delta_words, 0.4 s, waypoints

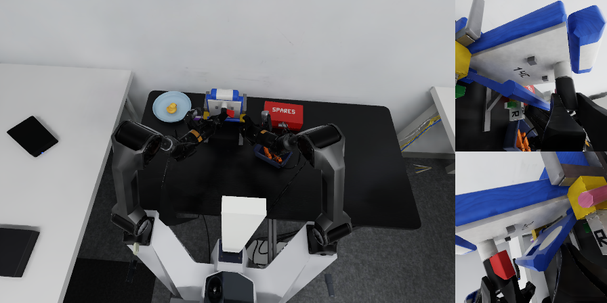R 52 843 563, -67 36 65, 25 93 -26, 0. L -7 774 552, 68 12 72, 39 -89 -22, 23. Camera 988, 2 89 46, 100 -2 0

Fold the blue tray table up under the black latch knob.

R right 2 up 9 away 15 tipaway 2 ccw 4 tipleft 1 L right 0 close 10
